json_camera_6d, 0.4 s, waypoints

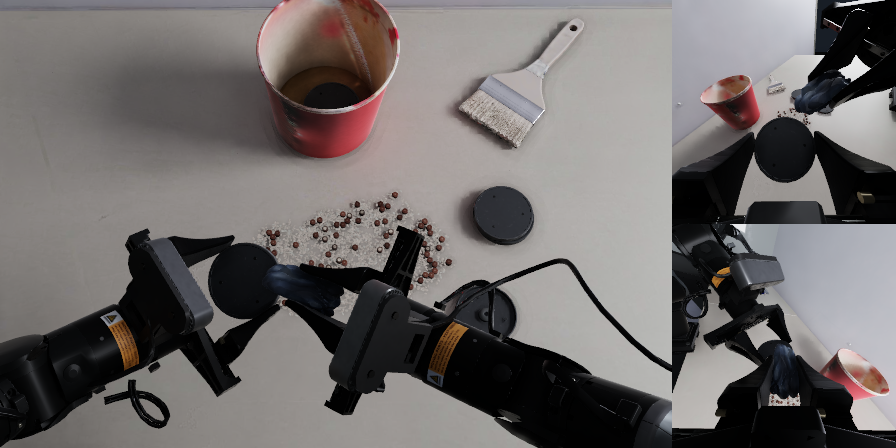R -25 58 649, -82 -33 47, 38 -92 3, 26. L -88 54 697, 71 -35 61, 55 82 -17, 73. Camera 850, -1 -40 -92
{"right": {"position": [-0.025, 0.058, 0.649], "rotation": [-0.424, -0.203, -0.883, 0.384, -0.923, 0.028], "gripper": 0.026}, "left": {"position": [-0.088, 0.054, 0.697], "rotation": [0.442, -0.458, -0.771, 0.548, 0.818, -0.172], "gripper": 0.073}}

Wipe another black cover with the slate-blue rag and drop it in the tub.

{"right": {"position": [-0.036, 0.073, 0.660], "rotation": [-0.510, 0.074, -0.857, 0.073, -0.989, -0.129], "gripper": 0.000}, "left": {"position": [-0.089, 0.069, 0.715], "rotation": [0.630, -0.153, -0.761, 0.307, 0.949, 0.064], "gripper": 0.033}}
